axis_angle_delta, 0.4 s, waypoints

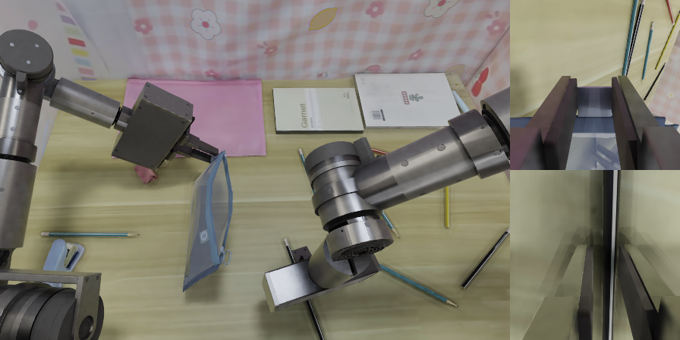R 290 -21 17, 0 0 -100, 26 -96 0, 12. L 533 148 85, -7 -81 -58, 15 -58 80, 16. Camera 212 81 586, 49 -4 -87, -4 -100 2

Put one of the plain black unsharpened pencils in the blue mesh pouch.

right position: 0.0 0.0 -0.6; rotation: -0.45 0.59 -0.67 0.3; gripper: 1.1
left gripper: 0.0
